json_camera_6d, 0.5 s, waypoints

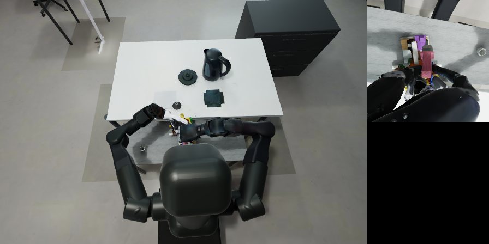R 14 101 884, -9 34 94, -97 16 -15, 11, tips 0 102 165, -2 139 179, -10 98 117, -31 99 119, -48 100 120. L 8 76 915, 23 95 -19, 94 -17 29, 30, tips -7 112 158, -6 166 167, 8 110 110, 33 113 109, 41 114 111. Camera 1092, -2 -40 -92
{"right": {"position": [0.014, 0.101, 0.884], "rotation": [0.204, 0.927, -0.314, -0.975, 0.163, -0.152], "gripper": 0.011, "thumb": [0.000, 0.102, 0.165], "index": [-0.002, 0.139, 0.179], "middle": [-0.010, 0.098, 0.117], "ring": [-0.031, 0.099, 0.119], "little": [-0.048, 0.100, 0.120]}, "left": {"position": [0.008, 0.076, 0.915], "rotation": [-0.241, 0.245, 0.939, 0.943, -0.171, 0.286], "gripper": 0.030, "thumb": [-0.007, 0.112, 0.158], "index": [-0.006, 0.166, 0.167], "middle": [0.008, 0.110, 0.110], "ring": [0.033, 0.113, 0.109], "little": [0.041, 0.114, 0.111]}}

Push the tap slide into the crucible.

{"right": {"position": [0.039, 0.102, 0.891], "rotation": [0.068, 0.874, -0.481, -0.979, -0.035, -0.202], "gripper": 0.000, "thumb": [0.000, 0.102, 0.165], "index": [-0.002, 0.139, 0.179], "middle": [-0.010, 0.098, 0.117], "ring": [-0.031, 0.099, 0.119], "little": [-0.048, 0.100, 0.120]}, "left": {"position": [-0.006, 0.062, 0.937], "rotation": [-0.312, 0.256, 0.915, 0.842, -0.371, 0.391], "gripper": 0.035, "thumb": [-0.007, 0.112, 0.158], "index": [-0.006, 0.166, 0.167], "middle": [0.008, 0.110, 0.110], "ring": [0.033, 0.113, 0.109], "little": [0.041, 0.114, 0.111]}}
